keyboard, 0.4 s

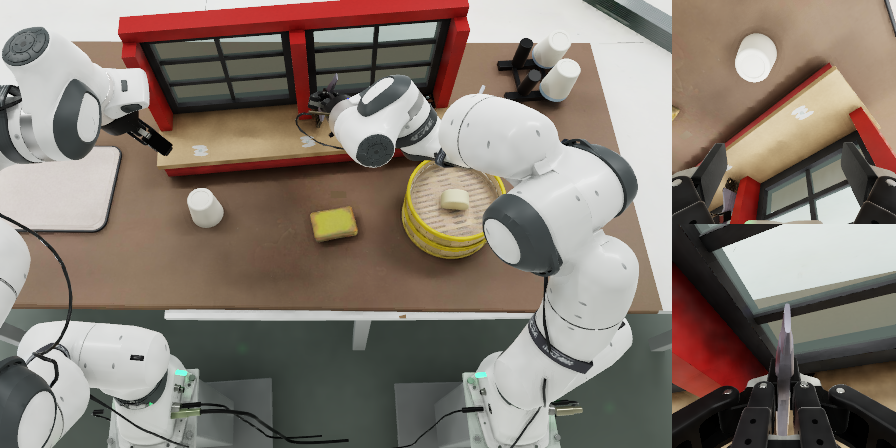R -27 979 794, -27 51 82, 94 33 10, 11. L -370 859 583, 15 97 20, -81 0 59, 88. Camera 1135, -1 91 42, 100 1 0

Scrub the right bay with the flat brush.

R> d43 w5 x10
